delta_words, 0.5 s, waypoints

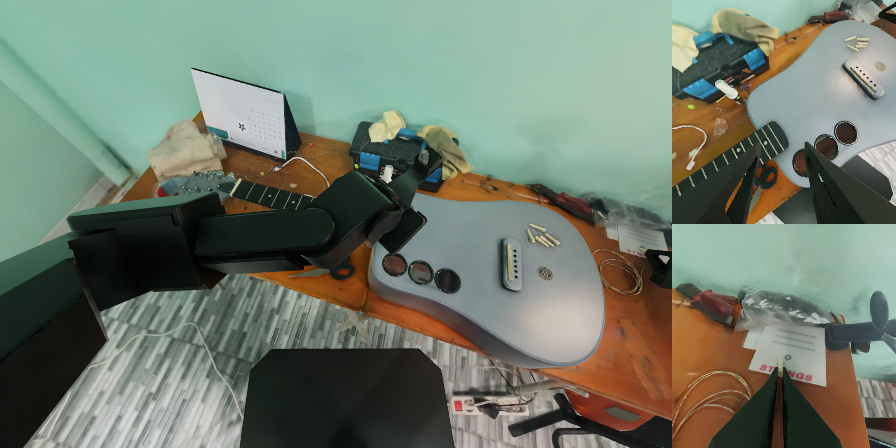R 692 547 235, 14 60 79, 98 0 -17, 5. L 107 394 237, 48 79 38, 63 0 -78, 50. Base. Camera 573, 0 87 50, 100 0 0

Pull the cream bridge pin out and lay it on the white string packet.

R right 18 down 1 away 12 tipaway 1 cw 1 tipright 1 close 5 L tipaway 0 open 1 B500500500
